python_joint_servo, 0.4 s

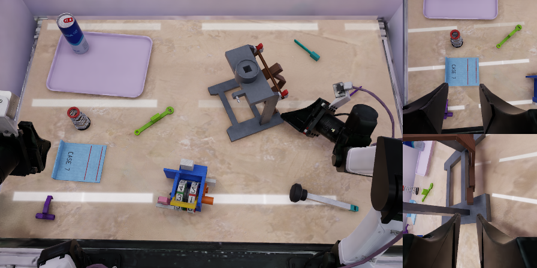R joints -9 111 38 50 -49 36, 402 -225 48, 71 65 -27, 22 -57 -79, 21. L joints 20 49 69 -58 20 15, 228 336 285, 82 -5 -58, -6 -100 0, 40. Camera 1 -10 907, 37 3 -93, 2 -100 -2
right.servo_j([-0.152, 1.945, 0.665, 0.865, -0.862, 0.635])
right.gripper.move(0.021)
left.servo_j([0.342, 0.849, 1.212, -1.006, 0.350, 0.254])
left.gripper.move(0.040)

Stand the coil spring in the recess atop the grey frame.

right.servo_j([-0.159, 1.924, 0.656, 0.844, -0.883, 0.631])
